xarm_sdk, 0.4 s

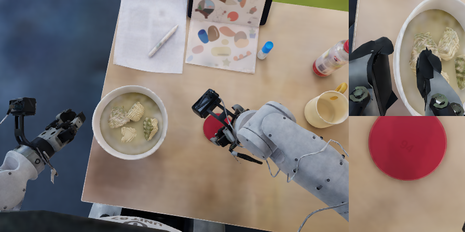R 351 -165 82, 14 20 -97, 82 -57 0, 103. L 310 223 152, 75 -35 -55, 7 -79 61, 18. Camera 213 -41 920, 17 2 -98, 14 -99 0
right.set_servo_cartesian([351.0, -165.2, 82.5, 179.9, -14.5, 55.2])
right.set_gripper_position(730)
left.set_servo_cartesian([310.2, 223.2, 151.8, 132.5, -34.8, 37.2])
left.set_gripper_position(124)

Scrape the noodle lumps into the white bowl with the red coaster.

right.set_servo_cartesian([346.3, -171.5, 99.2, 179.8, -18.0, 55.0])
right.set_gripper_position(736)
left.set_servo_cartesian([311.2, 236.0, 172.6, 132.7, -35.4, 37.1])
left.set_gripper_position(128)
